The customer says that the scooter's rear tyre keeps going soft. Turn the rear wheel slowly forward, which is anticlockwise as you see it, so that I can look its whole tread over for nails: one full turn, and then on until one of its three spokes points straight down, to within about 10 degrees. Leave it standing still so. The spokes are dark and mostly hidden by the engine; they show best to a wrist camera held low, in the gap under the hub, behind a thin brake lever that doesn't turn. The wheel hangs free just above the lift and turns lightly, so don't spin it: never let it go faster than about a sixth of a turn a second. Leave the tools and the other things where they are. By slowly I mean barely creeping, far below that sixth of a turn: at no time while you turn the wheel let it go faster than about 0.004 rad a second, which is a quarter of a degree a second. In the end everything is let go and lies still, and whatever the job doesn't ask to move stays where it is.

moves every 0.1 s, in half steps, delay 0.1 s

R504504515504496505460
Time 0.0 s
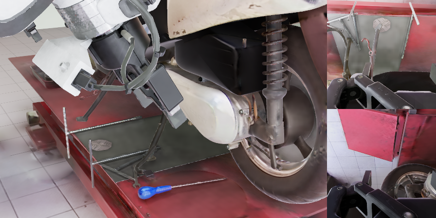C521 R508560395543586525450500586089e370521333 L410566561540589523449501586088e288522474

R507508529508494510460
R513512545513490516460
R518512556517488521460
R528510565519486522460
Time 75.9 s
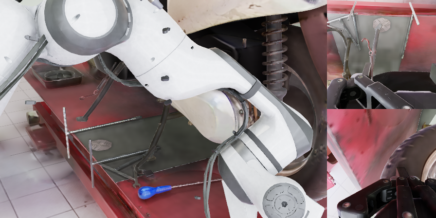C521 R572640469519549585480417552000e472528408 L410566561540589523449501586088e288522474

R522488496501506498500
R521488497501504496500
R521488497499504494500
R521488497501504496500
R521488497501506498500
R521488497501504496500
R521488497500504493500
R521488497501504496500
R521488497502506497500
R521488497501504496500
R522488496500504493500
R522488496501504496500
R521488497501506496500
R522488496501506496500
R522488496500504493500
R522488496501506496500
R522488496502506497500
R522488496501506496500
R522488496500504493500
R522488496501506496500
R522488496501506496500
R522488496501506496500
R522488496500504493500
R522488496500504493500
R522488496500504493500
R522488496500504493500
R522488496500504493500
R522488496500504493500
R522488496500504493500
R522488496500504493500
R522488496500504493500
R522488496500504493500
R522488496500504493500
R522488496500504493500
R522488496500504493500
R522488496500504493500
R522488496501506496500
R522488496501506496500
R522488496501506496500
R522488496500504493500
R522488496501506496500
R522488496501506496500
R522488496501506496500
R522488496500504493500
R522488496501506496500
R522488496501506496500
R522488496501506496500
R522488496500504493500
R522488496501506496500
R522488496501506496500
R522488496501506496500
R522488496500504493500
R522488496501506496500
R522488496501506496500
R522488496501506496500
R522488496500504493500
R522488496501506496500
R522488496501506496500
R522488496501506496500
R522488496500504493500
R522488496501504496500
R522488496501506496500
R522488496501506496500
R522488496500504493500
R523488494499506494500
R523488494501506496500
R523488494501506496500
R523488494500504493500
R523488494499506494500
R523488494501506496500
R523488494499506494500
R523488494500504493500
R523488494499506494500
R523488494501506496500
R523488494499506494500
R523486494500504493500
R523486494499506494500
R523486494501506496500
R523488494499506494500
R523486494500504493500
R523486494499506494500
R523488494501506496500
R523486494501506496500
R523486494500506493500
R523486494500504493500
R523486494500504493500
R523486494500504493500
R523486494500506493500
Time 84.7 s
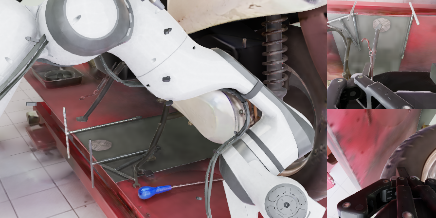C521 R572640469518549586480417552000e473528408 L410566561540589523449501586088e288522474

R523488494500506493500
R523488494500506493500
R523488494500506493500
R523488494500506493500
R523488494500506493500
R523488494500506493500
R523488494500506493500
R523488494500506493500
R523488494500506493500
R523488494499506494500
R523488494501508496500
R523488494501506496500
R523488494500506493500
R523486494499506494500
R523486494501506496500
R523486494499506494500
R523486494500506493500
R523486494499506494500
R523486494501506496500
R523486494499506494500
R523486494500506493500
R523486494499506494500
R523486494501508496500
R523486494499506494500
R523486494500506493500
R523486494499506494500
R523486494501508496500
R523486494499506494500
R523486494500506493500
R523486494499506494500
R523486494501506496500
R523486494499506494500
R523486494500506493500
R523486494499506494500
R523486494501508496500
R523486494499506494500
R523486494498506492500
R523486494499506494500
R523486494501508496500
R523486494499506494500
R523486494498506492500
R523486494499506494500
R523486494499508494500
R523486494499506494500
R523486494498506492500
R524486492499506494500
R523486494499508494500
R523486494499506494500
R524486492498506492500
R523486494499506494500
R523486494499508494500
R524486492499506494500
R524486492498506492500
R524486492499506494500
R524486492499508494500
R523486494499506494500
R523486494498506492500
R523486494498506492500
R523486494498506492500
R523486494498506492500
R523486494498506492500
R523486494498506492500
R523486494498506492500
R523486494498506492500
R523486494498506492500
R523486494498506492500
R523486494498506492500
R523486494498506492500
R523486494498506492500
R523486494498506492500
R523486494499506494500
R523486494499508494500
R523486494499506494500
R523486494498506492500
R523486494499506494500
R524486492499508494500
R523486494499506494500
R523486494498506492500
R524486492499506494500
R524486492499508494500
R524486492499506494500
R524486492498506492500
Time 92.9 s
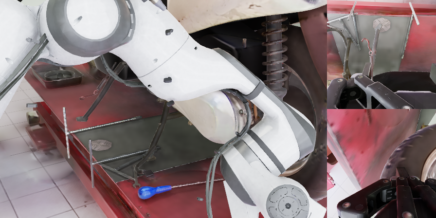C521 R572640469518548586480416551000e473528407 L410566561540589523449501586088e288522474

R524486492499506494500
R523486494499508494500
R523486494499506494500
R523486494498506492500
R523486494499506494500
R523486494499508494500
R523486494499506494500
R523486494498506492500
R523486494499506494500
R524486492499508494500
R524486492499508494500
R523486494498506492500
R524486492499508494500
R524486492499508494500
R524486492499506494500
R524486492498506492500
R524486492499506494500
R523486494499508494500
R523486494499508494500
R523486494498506492500
R523486494499508494500
R523486494499508494500
R523486494499508494500
R523486494498506492500
R523486494499508494500
R523486494499508494500
R524486492499508494500
R524486492498506492500
R524486492499508494500
R524486492499508494500
R524486492499508494500
R524486492498506492500
R524486492497506493500
R524486492499508494500
R524486492497508493500
R524486492498506492500
R524486492498506492500
R524486492498506492500
R524486492498506492500
R524486492498506492500
R524486492498506492500
R524486492498506492500
R524486492498506492500
R524486492498506492500
R524486492498506492500
R524486492498506492500
R524486492498506492500
R524486492498506492500
R524486492498506492500
R524486492499508494500
R524486492499508494500
R524486492499508494500
R524486492498506492500
R524486492497508493500
R524486492499508494500
R524486492497508493500
R524486492498506492500
R524486492497508493500
R524486492499508494500
R524486492497508493500
R524486492498506492500
R524486492497508493500
R524486492499508494500
R524486492497508493500
R524486492498506492500
R524486492497508493500
R524486492499508494500
R524486492497508493500
R524486492498506492500
R524486492497506493500
R524486492499508494500
R524486492497508493500
R524486492498506492500
R524486492497508493500
R524486492499508494500
R524486492497508493500
R524486492498506492500
R524486492497508493500
R524486492499508494500
R524486492497508493500
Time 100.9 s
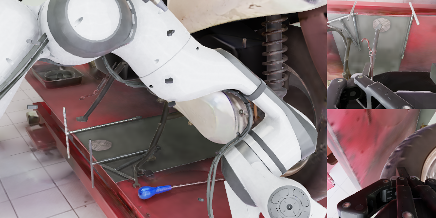C521 R573639468517548586480416551000e474528406 L410566561540589523449501586088e288522474

R524486492498506492500
R524486492497508493500
R524486492499508494500
R524486492497508493500
R524486492497506491500
R524486492497508493500
R524486492497508493500
R524486492497508493500
R524486492497506491500
R524486492497508493500
R524486492497508493500
R524486492497508493500
R526486491497506491500
R526486491497508493500
R526486491497508493500
R524486492497508493500
R524486492497506491500
R524486492497506491500
R524486492497506491500
R524486492497506491500
R524486492497506491500
R524486492497506491500
R524486492497506491500
R524486492497506491500
R524486492497506491500
R524486492498506492500
R524486492498506492500
R524486492498506492500
R524486492497506491500
R524486492497506491500
R524486492497508493500
R524486492499508494500
R524486492497508493500
R524486492497506491500
R524486492497508493500
R524486492499508494500
R524486492497508493500
R524486492497506491500
R524486492497508493500
R524486492497508493500
R524486492497508493500
R524486492497506491500
R524486492497508493500
R524486492497508493500
R524486492497508493500
R524486492497506491500
R524486492497508493500
R524486492497508493500
R524486492497508493500
R524486492497506491500
R524486492497508493500
R524486492497508493500
R524486492497508493500
R524486492497506491500
R524486492497508493500
R524486492497508493500
R524486492497508493500
R524486492497506491500
R524486492497508493500
R524486492497508493500
R524486492497508493500
R524486492497506491500
R524486492497508493500
R524486492497508493500
R524486492497508493500
R524486492497506491500
R524486492497508493500
R524486492497508493500
R524486492497508493500
R524486492497506491500
R524486492497508493500
R524486492497508493500
R524486492497508493500
R524486492497506491500
R524486492497508493500
R524486492497508493500
R524486492497508493500
R524486492497506491500
R524486492497506491500
R524486492497506491500
R524486492497506491500
R524486492497506491500
R524486492497506491500
R524486492497506491500
R524486492497506491500
R524486492497506491500
R524486492497506491500
R524486492497506491500
R524486492497506491500
R524486492497506491500
R524486492497506491500
R524486492497508493500
R524486492497508493500
R524486492497508493500
R524486492497506491500
R524486492497508493500
R524486492497508493500
R524486492497508493500
R524486492497506491500
R524486492497508493500
R524486492497508493500
R524486492497508493500
R524486492497506491500
R524486492497508493500
R524486492497508493500
R524486492497508493500
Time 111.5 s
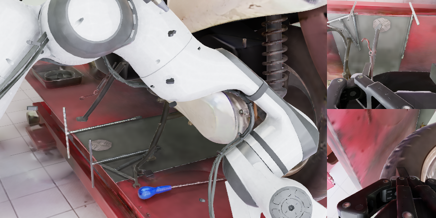C521 R573639468517548586480416550000e475527405 L410566561540589523449501586088e288522474

R524486492497506491500
R524486492497508493500
R524486492497508493500
R524486492497508493500
R524486492497506491500
R524486492497508493500
R524486492497508493500
R524486492497508493500
R524486492497506491500
R524486492497508493500
R524486492497508493500
R524486492497508493500
R524486492497506491500
R524486492497508493500
R524486492497508493500
R524486492497508493500
R524486492497506491500
R524486492497508493500
R524486492497508493500
R524486492497508493500
R524486492497506491500
R524486492497508493500
R524486492497508493500
R524486492497508493500
R524486492497506491500
R524486492496508492500
R524486492497508493500
R524486492497508493500
R524486492497506491500
R524486492497508493500
R524486492497508493500
R524486492497508493500
R524486492497506491500
R524486492497506491500
R524486492497506491500
R524486492497506491500
R524486492497506491500
R524486492497506491500
R524486492497506491500
R524486492497506491500
R524486492497506491500
R524486492497506491500
R524486492497506491500
R524486492497506491500
R523486494497506491500
R523486494497506491500
R523486494497508493500
R523486494497508493500
R524486492497508493500
R524486492497506491500
R524486492497508493500
R524486492497508493500
R524486492497508493500
R524486492497506491500
R524486492497508493500
R524486492497508493500
R524486492497508493500
R524486492497506491500
R524486492497508493500
R524486492497508493500
R524486492497508493500
R524486492497506491500
R524486492497508493500
R524486492497508493500
R524486492497508493500
R524486492497506491500
R524486492497508493500
R524486492497508493500
R524486492497508493500
R524486492497506491500
R524486492497508493500
R524486492497508493500
R524486492497508493500
R524486492497506491500
R524486492496508492500
R524486492497508493500
R524486492497508493500
R524486492497506491500
R524486492497508493500
R524486492497508493500
R524486492497508493500
R524486492497506491500
R524486492497508493500
R524486492497508493500
R524486492497508493500
R524486492497506491500
R524486492497508493500
R524486492497508493500
R524486492497508493500
R524486492497506491500
R524486492496508492500
R524486492497508493500
R524486492497508493500
R524486492497506491500
R524486492497506491500
R524486492497506491500
R524486492497506491500
R524486492497506491500
R523486494497506491500
R523486494497506491500
R523486494497506491500
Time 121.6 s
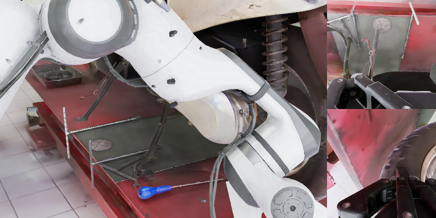C521 R573639467517548586480416550000e475527404 L410566561540589523449501586088e288522474

R523486494497506491500
R523486494497506491500
R523486494497506491500
R523486494497506491500
R523486494497506491500
R523486494497506491500
R523486494497508493500
R524486492497508493500
R524486492497508493500
R523486494497506491500
R524486492497508493500
R524486492497508493500
R524486492497508493500
R524486492497506491500
R524486492497508493500
R524486492497508493500
R524486492497508493500
R524486492497506491500
R524486492496508492500
R524486492497508493500
R524486492497508493500
R524486492497506491500
R524486492497508493500
R524486492497508493500
R524486492497508493500
R524486492497506491500
R524486492497508493500
R524486492497508493500
R524486492497508493500
R524486492497506491500
R524486492496508492500
R524486492497508493500
R524486492497508493500
R524486492497506491500
R524486492497508493500
R524486492497508493500
R524486492497508493500
R524486492497506491500
R524486492497508493500
R524486492497508493500
R524486492497508493500
R524486492497506491500
R524486492496508492500
R524486492497508493500
R524486492497508493500
R524486492497506491500
R524486492497508493500
R524486492497508493500
R524486492497508493500
R524486492497506491500
R524486492497508493500
R524486492497508493500
R524486492497508493500
R524486492497506491500
R524486492497506491500
R524486492497506491500
R524486492497506491500
R524486492497506491500
R523486494497506491500
R523486494497506491500
R523486494497506491500
R523486494497506491500
R523486494497506491500
R523486494497506491500
R523486494497506491500
R523486494497506491500
R523486494497506491500
R523486494497508493500
R523486494497508493500
R524486492497508493500
R524486492497506491500
R524486492497508493500
R524486492497508493500
R523486494497508493500
R524486492497506491500
R524486492496508492500
R524486492497508493500
R524486492497508493500
R523486494497506491500
R524486492497508493500
R524486492497508493500
R524486492497508493500
R524486492497506491500
R524486492496508492500
R524486492497508493500
R524486492497508493500
R524486492497506491500
R524486492497508493500
R524486492497508493500
R524486492497508493500
R524486492497506491500
R524486492497508493500
R524486492497508493500
R524486492497508493500
R524486492497506491500
R524486492496508492500
R524486492497508493500
R524486492496508492500
R524486492497506491500
R524486492497508493500
R524486492497508493500
R524486492497508493500
R524486492497506491500
R524486492497508493500
R524486492497508493500
R524486492497508493500
R524486492497506491500
R524486492497508493500
R524486492497508493500
R524486492497508493500
R524486492497506491500
R524486492496508492500
R524486492497508493500
R524486492497508493500
R524486492497506491500
R524486492497506491500
R524486492497506491500
R524486492497506491500
R524486492497506491500
R523486494497506491500
R523486494497506491500
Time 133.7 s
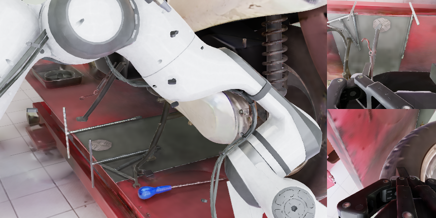C521 R574639466517548586480416550000e475527403 L410566561540589523449501586088e288522474

R523486494497506491500
R523486494497506491500
R523486494497506491500
R523486494497506491500
R523486494497506491500
R523486494497506491500
R523486494497506491500
R523486494497508493500
R523486494497508493500
R523486494497508493500
R523486494497506491500
R524486492497508493500
R524486492497508493500
R524486492497508493500
R524486492497506491500
R524486492497508493500
R524486492497508493500
R524486492497508493500
R524486492497506491500
R524486492496508492500
R524486492497508493500
R524486492496508492500
R524486492497506491500
R524486492497508493500
R524486492497508493500
R524486492497508493500
R524486492497506491500
R524486492497508493500
R524486492497508493500
R524486492497508493500
R524486492497506491500
R524486492496508492500
R524486492497508493500
R524486492497508493500
R524486492497506491500
R524486492497508493500
R524486492497508493500
R524486492497508493500
R524486492497506491500
R524486492496508492500
R524486492497508493500
R524486492497508493500
R524486492497506491500
R524486492497508493500
R524486492497508493500
R524486492497508493500
R524486492497506491500
R524486492496508492500
R524486492497508493500
R524486492497508493500
R524486492497506491500
R524486492497508493500
R524486492497508493500
R524486492497508493500
R524486492497506491500
R524486492497506491500
R524486492497506491500
R524486492497506491500
R524486492497506491500
R524486492497506491500
R523486494497506491500
R523486494497506491500
R523486494497506491500
R523486494497506491500
R523486494497506491500
R523486494497506491500
R523486494497506491500
R523486494497506491500
R523486494497508493500
R523486494497508493500
R523486494497508493500
R523486494497506491500
R524486492497508493500
R524486492497508493500
R524486492497508493500
R524486492497506491500
R524486492496508492500
R524486492497508493500
R524486492497508493500
R524486492497506491500
R524486492497508493500
R524486492497508493500
R524486492497508493500
R524486492497506491500
R524486492496508492500
R524486492497508493500
R524486492497508493500
R524486492497506491500
R524486492497508493500
R524486492497508493500
R524486492497508493500
R524486492497506491500
R524486492496508492500
R524486492497508493500
R524486492496508492500
R524486492497506491500
R524486492497508493500
R524486492497508493500
R524486492497508493500
R524486492497506491500
R524486492497508493500
R524486492497508493500
R524486492497508493500
R524486492497506491500
R524486492496506492500
R524486492497508493500
R524486492497508493500
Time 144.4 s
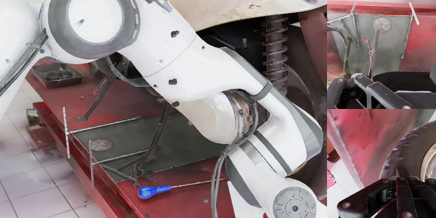C521 R574638466517548586480416551000e476526402 L410566561540589523449501586088e288522474

R524486492497506491500
R524486492497508493500
R524486492497508493500
R524486492497508493500
R524486492497506491500
R524486492497508493500
R524486492497508493500
R524486492497508493500
R524486492497506491500
R524486492497506491500
R524486492497506491500
R524486492497506491500
R524486492497506491500
R523486494497506491500
R523486494497506491500
R523486494497506491500
R523486494497506491500
R523486494497506491500
R523486494497506491500
R523486494497506491500
R523486494497506491500
R523486494497506491500
R523486494497508493500
R523486494497508493500
R523486494497508493500
R523486494497506491500
R524486492497508493500
R524486492497508493500
R524486492497508493500
R524486492497506491500
R524486492497508493500
R524486492497508493500
R524486492497508493500
R524486492497506491500
R524486492497508493500
R524486492497508493500
R524486492497508493500
R524486492497506491500
R524486492497508493500
R524486492497508493500
R524486492497508493500
R524486492497506491500
R524486492496508492500
R524486492497508493500
R524486492496508492500
R524486492497506491500
R524486492497508493500
R524486492497508493500
R524486492497508493500
R524486492497506491500
R524486492497508493500
R524486492497508493500
R524486492497508493500
R524486492497506491500
R524486492496508492500
R524486492497508493500
R524486492496508492500
R524486492497506491500
R524486492497508493500
R524486492497508493500
R524486492497508493500
R524486492497506491500
R524486492497508493500
R524486492497508493500
R524486492497508493500
R524486492497506491500
R524486492496508492500
R524486492497508493500
R524486492496508492500
R524486492497506491500
R524486492497506491500
R524486492497506491500
R524486492497506491500
R524486492497506491500
R523486494497506491500
R523486494497506491500
R523486494497506491500
R523486494497506491500
R523486494497506491500
R523486494497506491500
R523486494497506491500
R523486494497506491500
R523486494497506491500
R523486494497508493500
R523486494497508493500
R523486494497508493500
R523486494497506491500
R524486492497508493500
R524486492497508493500
R524486492497508493500
R524486492497506491500
R524486492497508493500
R524486492497508493500
R524486492497508493500
R524486492497506491500
R524486492496508492500
R524486492497508493500
R524486492496508492500
R524486492497506491500
R524486492497508493500
R524486492497508493500
R524486492497508493500
R524486492497506491500
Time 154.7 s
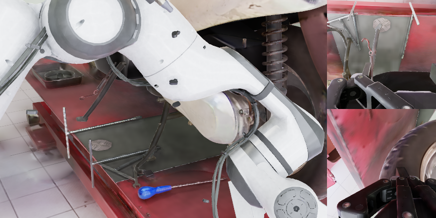C521 R574638465517548586480416550000e476526402 L410566561540589523449501586088e288522474

R524486492496508492500
R524486492497508493500
R524486492497508493500
R524486492497506491500
R524486492497508493500
R524486492497508493500
R524486492497508493500
R524486492497506491500
R524486492496508492500
R524486492497508493500
R524486492496508492500
R524486492497506491500
R524486492497508493500
R524486492497508493500
R524486492497508493500
R524486492497506491500
R524486492496508492500
R524486492497508493500
R524486492497508493500
R524486492497506491500
R524486492497508493500
R524486492497508493500
R524486492497508493500
R524486492497506491500
R524486492496508492500
R524486492497508493500
R524486492496508492500
R524486492497506491500
R524486492497506491500
R524486492497506491500
R524486492497506491500
R524486492497506491500
R523486494497506491500
R523486494497506491500
R523486494497506491500
R523486494497506491500
R523486494497506491500
R523486494497506491500
R523486494497506491500
R523486494497506491500
R523486494497506491500
R523486494497508493500
R523486494497508493500
R523486494497508493500
R523486494497506491500
R523486494497508493500
R524486492497508493500
R524486492497508493500
R524486492497506491500
R524486492496508492500
R524486492497508493500
R524486492497508493500
R524486492497506491500
R524486492497506493500
R524486492497508493500
R524486492497508493500
R523486494497506491500
R523486494497508493500
R523486494497508493500
R523486494497508493500
R523486494497506491500
R524486492497508493500
R523486494497508493500
R524486492497508493500
R524486492497506491500
R524486492497508493500
R524486492497508493500
R524486492497508493500
R524486492497506491500
R524486492496508492500
R524486492497508493500
R524486492496508492500
R524486492497506491500
R524486492497508493500
R524486492497508493500
R524486492497508493500
R524486492497506491500
R524486492496508492500
R524486492497508493500
R524486492497508493500
R524486492497506491500
R524486492497508493500
R524486492497508493500
R524486492496508492500
R524486492497506491500
R524486492496508492500
R524486492497508493500
R524486492497508493500
R524486492497506491500
R524486492497506491500
R524486492497506491500
R524486492497506491500
R523486494497506491500
R523486494497506491500
R523486494497506491500
R523486494497506491500
R523486494497506491500
R523486494497506491500
R523486494497506491500
R523486494497506491500
R523486494497506491500
R523486494497506491500
R523486494497508493500
R523486494497508493500
R523486494497508493500
R523486494497506491500
R524486492497508493500
R524486492497508493500
R524486492497508493500
R524486492497506491500
R524486492496508492500
R524486492497508493500
R524486492496508492500
R524486492497506491500
R524486492496508492500
R524486492497508493500
R524486492497508493500
R524486492497506491500
R524486492497508493500
R524486492497508493500
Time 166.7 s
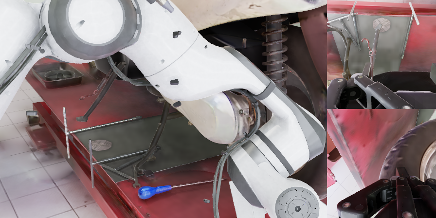C521 R575638465517548586480416550000e476526401 L410566561540589523449501586088e288522474

R524486492497508493500
R524486492497506491500
R524486492496508492500
R524486492497508493500
R524486492496508492500
R524486492497506491500
R524486492497508493500
R524486492497508493500
R524486492497508493500
R524486492497506491500
R524486492496508492500
R524486492497508493500
R524486492496508492500
R524486492497506491500
R524486492496508492500
R524486492497508493500
R524486492497508493500
R524486492497506491500
R524486492497508493500
R524486492497508493500
R524486492497506493500
R524486492497506491500
R524486492496508492500
R523486494497508493500
R523486494497508493500
R523486494497506491500
R523486494497508493500
R523486494497508493500
R523486494497508493500
R523486494497506491500
R523486494497506491500
R523486494497506491500
R523486494497506491500
R523486494497506491500
R523486494497506491500
R523486494497506491500
R523486494497506491500
R523486494497506491500
R523486494497506491500
R523486494497506491500
R523486494497506491500
R523486494497506491500
R523486494497506491500
R524486492497508493500
R524486492497508493500
R524486492497508493500
R524486492497506491500
R524486492496508492500
R524486492497508493500
R524486492497508493500
R524486492497506491500
R524486492497508493500
R524486492497508493500
R524486492496508492500
R524486492497506491500
R524486492496508492500
R524486492497508493500
R524486492497508493500
R524486492497506491500
R524486492496508492500
R524486492497508493500
R524486492496508492500
R524486492497506491500
R524486492497508493500
R524486492497508493500
R524486492497508493500
R524486492497506491500
R524486492496508492500
R524486492497508493500
R524486492496508492500
R524486492497506491500
R524486492497508493500
R524486492497508493500
R524486492497508493500
R524486492497506491500
R524486492496508492500
R524486492497508493500
R524486492496508492500
R524486492497506491500
R524486492496508492500
R524486492497508493500
R524486492497508493500
R524486492497506491500
R524486492496508492500
R524486492497508493500
R524486492496508492500
R524486492497506491500
R524486492497508493500
R524486492497508493500
R524486492497508493500
R524486492497506491500
R524486492497506491500
R524486492497506491500
R524486492497506491500
R523486494497506491500
R523486494497506491500
R523486494497506491500
R523486494497506491500
R523486494497506491500
R523486494497506491500
R523486494497506491500
R523486494497506491500
R523486494497506491500
R523486494497506491500
R523486494496508492500
R523486494497508493500
R523486494497508493500
R523486494497506491500
R524486492497508493500
R524486492497508493500
R524486492497508493500
R524486492497506491500
R524486492496506492500
R524486492497508493500
R524486492497508493500
R523486494497506491500
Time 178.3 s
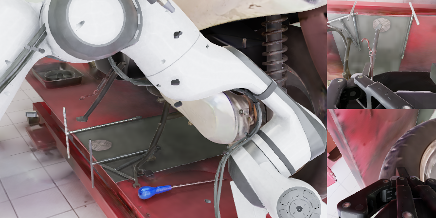C521 R575637464517548586480416550000e477526400 L410566561540589523449501586088e288522474

R523486494497508493500
R523486494497508493500
R523486494497508493500
R523486494497506491500
R524486492497508493500
R524486492497508493500
R524486492497508493500
R524486492497506491500
R524486492497508493500
R524486492497508493500
R524486492497508493500
R524486492497506491500
R524486492497508493500
R524486492497508493500
R524486492497508493500
R524486492497506491500
R524486492496508492500
R524486492497508493500
R524486492496508492500
R524486492497506491500
R524486492497508493500
R524486492497508493500
R524486492497508493500
R524486492497506491500
R524486492496508492500
R524486492497508493500
R524486492496508492500
R524486492497506491500
R524486492496508492500
R524486492497508493500
R524486492497508493500
R524486492497506491500
R524486492496508492500
R524486492497508493500
R524486492496508492500
R524486492497506491500
R524486492497506491500
R524486492497506491500
R524486492497506491500
R524486492497506491500
R523486494497506491500
R523486494497506491500
R523486494497506491500
R523486494497506491500
R523486494497506491500
R523486494497506491500
R523486494497506491500
R523486494497506491500
R523486494497506491500
R523486494497508493500
R523486494497508493500
R523486494497508493500
R523486494497506491500
R523486494497508493500
R523486494497508493500
R524486492497508493500
R523486494497506491500
R524486492496508492500
R524486492497508493500
R524486492496508492500
R524486492497506491500
R524486492496508492500
R524486492497508493500
R524486492497508493500
R524486492497506491500
R524486492496508492500
R524486492497508493500
R524486492496508492500
R524486492497506491500
R524486492497508493500
R524486492497508493500
R524486492497508493500
R524486492497506491500
R524486492496508492500
R524486492497508493500
R524486492496508492500
R524486492497506491500
R524486492496508492500
R524486492497508493500
R524486492496508492500
R524486492497506491500
R524486492496508492500
R524486492497508493500
R524486492497508493500
R524486492497506491500
R524486492496508492500
R524486492497508493500
R524486492496508492500
R524486492497506491500
R524486492496508492500
R524486492497508493500
R524486492497508493500
R523486494497506491500
R524486492496508492500
R524486492497508493500
R524486492496508492500
R524486492497506491500
R524486492497506491500
R524486492497506491500
R523486494497506491500
R523486494497506491500
R523486494497506491500
R523486494497506491500
R523486494497506491500
R523486494497506491500
R523486494497506491500
R523486494497506491500
R523486494497506491500
R523486494497506491500
R523486494497506491500
R523486494497508493500
R523486494497508493500
R523486494497508493500
R523486494497506491500
R523486494496508492500
R523486494497508493500
R523486494496508492500
R523486494497506491500
R523486494497508493500
R524486492497508493500
R524486492497508493500
R524486492497506491500
